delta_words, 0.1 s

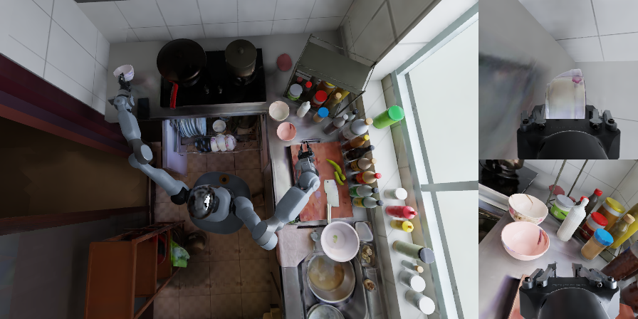R 384 1222 319, 13 57 81, 90 -41 15, 27. L -798 1273 810, -27 41 87, -12 -91 39, 64. Camera 1366, -1 98 18, 100 1 0

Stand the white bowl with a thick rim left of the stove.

R right 0 tipaway 0 open 1 L right 3 down 12 near 5 tipaway 0 close 41
